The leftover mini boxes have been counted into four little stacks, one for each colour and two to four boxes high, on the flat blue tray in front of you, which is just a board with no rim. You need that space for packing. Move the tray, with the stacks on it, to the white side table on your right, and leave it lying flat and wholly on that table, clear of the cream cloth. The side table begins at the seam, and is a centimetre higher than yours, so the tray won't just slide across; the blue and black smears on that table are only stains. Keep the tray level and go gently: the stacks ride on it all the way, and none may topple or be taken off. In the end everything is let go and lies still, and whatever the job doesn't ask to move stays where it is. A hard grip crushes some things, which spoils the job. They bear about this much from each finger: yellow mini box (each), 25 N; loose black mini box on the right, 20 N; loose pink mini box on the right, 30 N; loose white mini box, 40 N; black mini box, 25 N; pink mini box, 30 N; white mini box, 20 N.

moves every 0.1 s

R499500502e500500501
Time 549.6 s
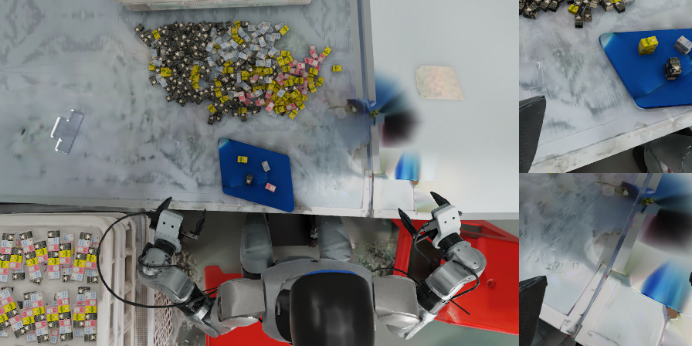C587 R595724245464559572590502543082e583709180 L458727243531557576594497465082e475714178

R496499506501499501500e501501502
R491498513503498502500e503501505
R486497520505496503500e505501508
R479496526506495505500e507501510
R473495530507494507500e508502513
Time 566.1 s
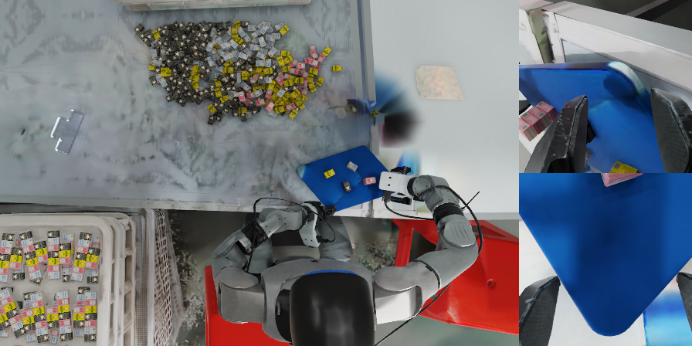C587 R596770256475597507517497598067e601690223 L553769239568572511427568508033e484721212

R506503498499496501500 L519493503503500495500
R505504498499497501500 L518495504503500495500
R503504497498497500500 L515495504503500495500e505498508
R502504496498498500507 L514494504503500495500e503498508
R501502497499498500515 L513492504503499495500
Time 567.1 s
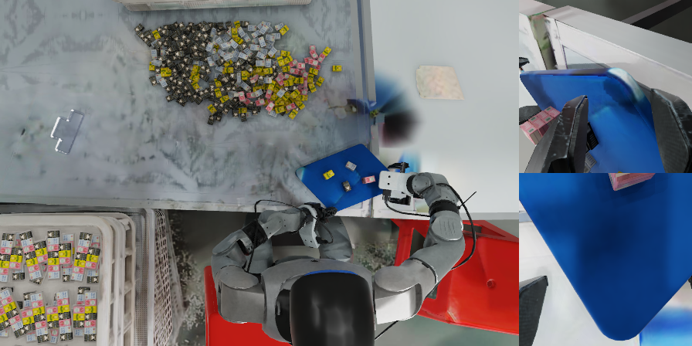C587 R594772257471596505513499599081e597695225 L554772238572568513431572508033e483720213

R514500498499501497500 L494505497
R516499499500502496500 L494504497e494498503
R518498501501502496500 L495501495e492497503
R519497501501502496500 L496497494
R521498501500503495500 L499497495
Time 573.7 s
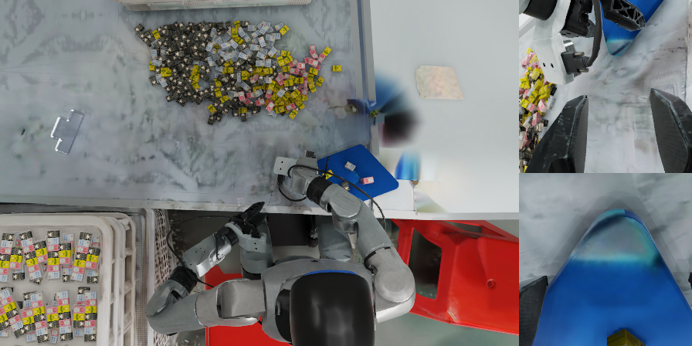C587 R538775263516599498522498598082e548700239 L505749240570545554511569428033e452697187

R510503496498501498500
R513502496498501497500
R517502496497502496500
R519502496497501495500
R519503496497501494483
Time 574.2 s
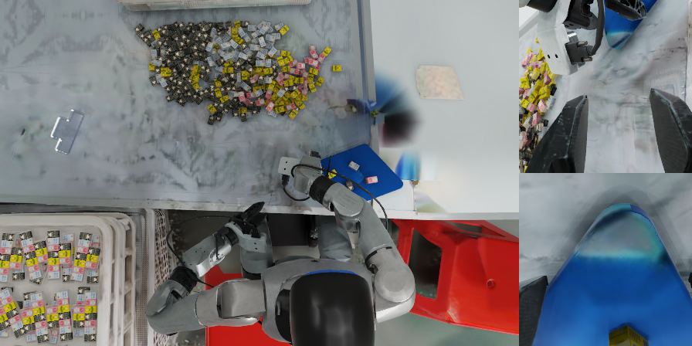C587 R542775263520598496521500598081e550700240 L505749240570545554511569428033e452697187

R521502498498501494483
R523502498498501494485
R522502498498501495487
R522500497498501493488
R522497497497501492489
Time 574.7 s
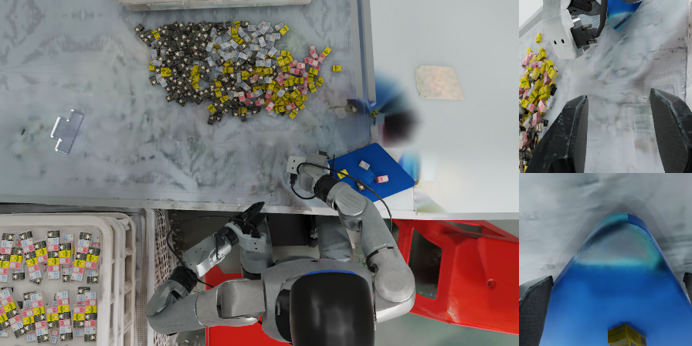C587 R549775263527596494521500598075e552700240 L505749240570545554511569428033e452697187

R523495497497501493490
R523494499497500494491
R521496500498500495493
R518498500499500496494
R519499501500500498495
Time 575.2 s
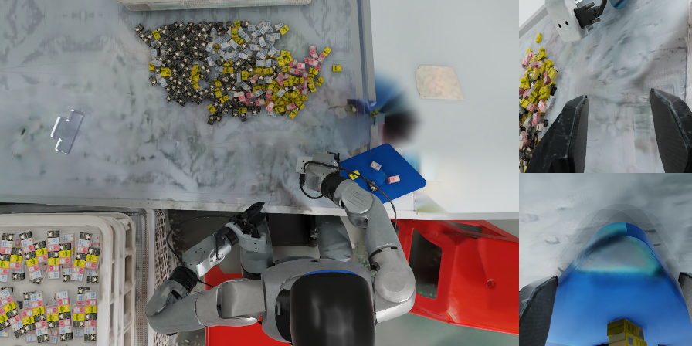C587 R557773263534594491521502598069e556699242 L505749240570545554511569428033e452697187

R520498500
R519498499500500499506
R517499498
R516499497
R518499497
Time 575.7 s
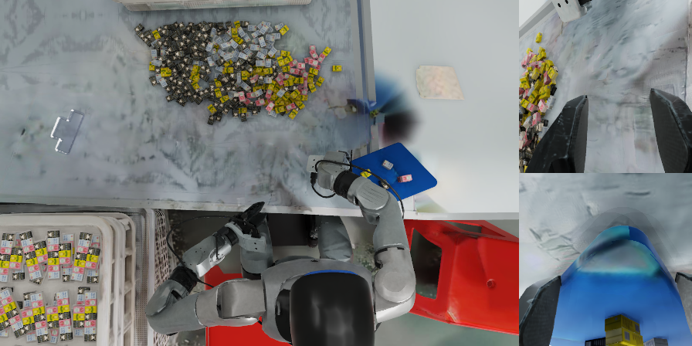C587 R565771264535593493520500598065e564697243 L505749240570545554511569428033e452697187

R518500496
R518501496
R517501496
R518501497
R518502497
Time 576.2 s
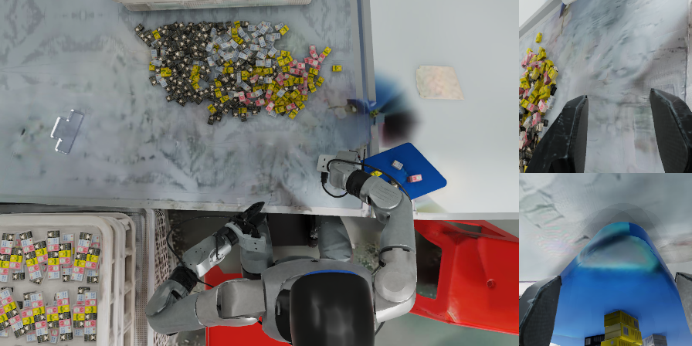C587 R572771264535593492520500598065e570696244 L505749240570545554511569428033e452697187

R518502497
R518502496
R519502497
R519502497499501500500
R519502498
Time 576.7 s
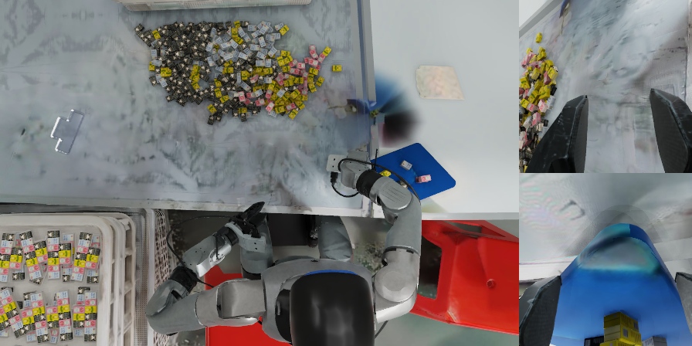C587 R578771264535593492520501598065e574695243 L505749240570545554511569428033e452697187

R520501498
R521501498
R521501498
R520501498500500500500
R520501499
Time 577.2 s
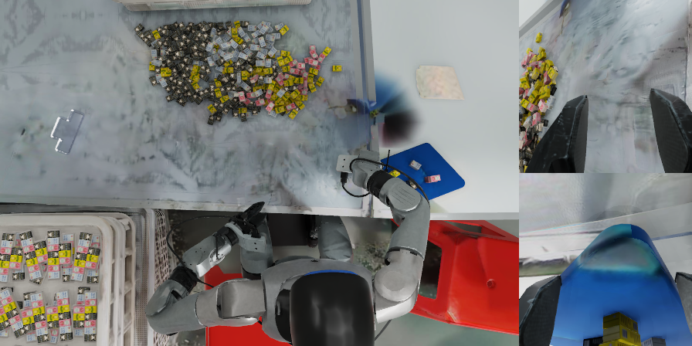C587 R585771264534594492519502598065e579694242 L505749240570545554511569428033e452697187

R521501498
R521501499
R522501499
R523501499
R524501498
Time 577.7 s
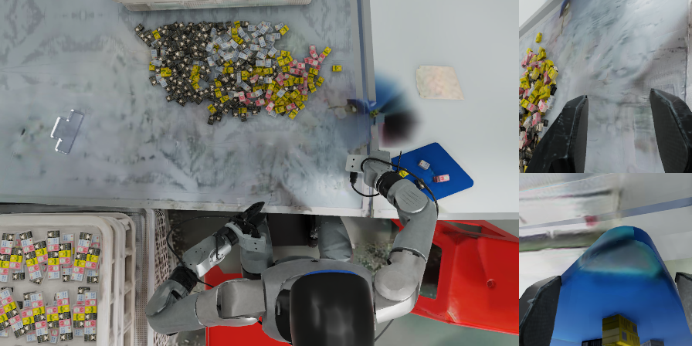C587 R592772265534594492518502598065e582694241 L505749240570545554511569428033e452697187

R524501498
R523501498
R522501498
R521501498
R519502498
